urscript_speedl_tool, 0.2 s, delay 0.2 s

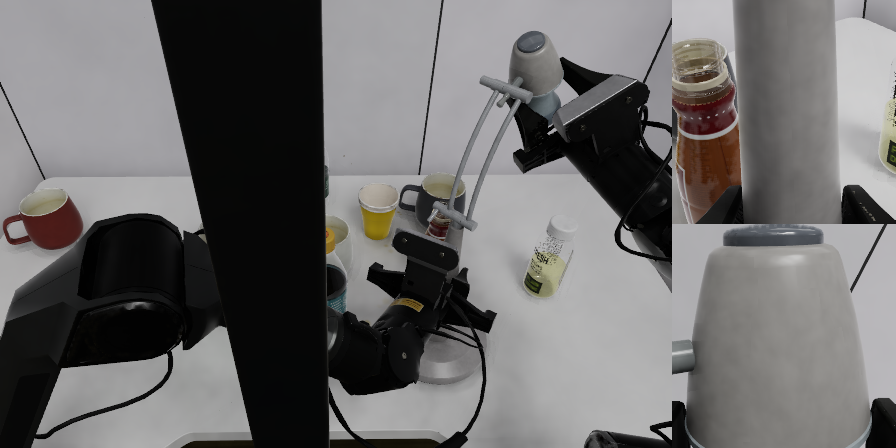R 229 267 533, -38 -23 89, 86 -45 25, 58. L 150 502 470, 49 27 83, 86 2 -52, 31. Camera 653, 0 66 75, 100 0 0

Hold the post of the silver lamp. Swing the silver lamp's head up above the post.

speedl(in_tool([0.034, -0.014, -0.004, 0.03, 0.06, -0.18]), a=5) # right
rq_move(213) # right
speedl(in_tool([0.000, 0.000, 0.000, 0.00, 0.00, 0.00]), a=5) # left
rq_move(255) # left
